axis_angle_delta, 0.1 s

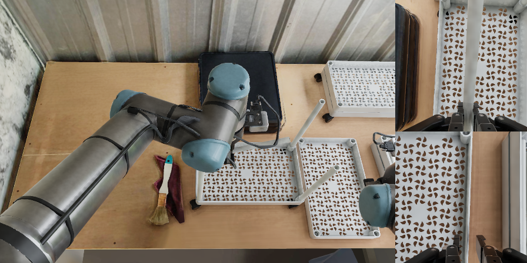R 347 -449 55, 1 0 -100, -1 -100 0, 26. L 453 -51 111, -3 -8 -100, -100 1 2, 13. Camera 120 52 878, 46 -3 -89, -3 -100 2

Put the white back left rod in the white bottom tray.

right position: 0.8 0.3 1.7; rotation: 0.13 -0.94 0.31 6.8; gripper: 2.6
left position: -0.8 -0.8 -1.3; rotation: 1.00 0.00 -0.10 11.5; gripper: 0.0
